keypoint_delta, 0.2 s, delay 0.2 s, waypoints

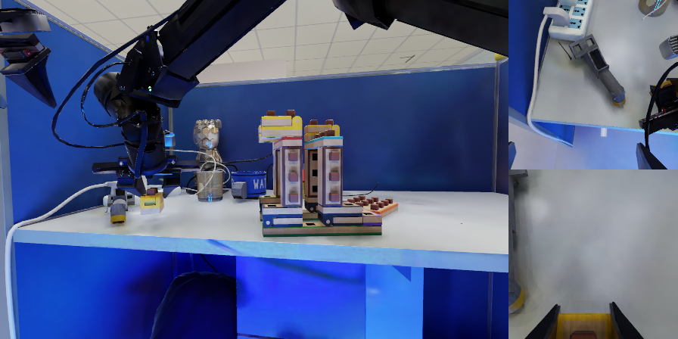R -195 67 454, -19 72 67, 96 0 28, 31. L -339 -92 348, 6 65 76, 100 0 -8, 77. Camera 124, 0 4 100, 100 1 0

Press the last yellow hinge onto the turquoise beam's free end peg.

R549395520501520469469517476 L501500500504500500495500501
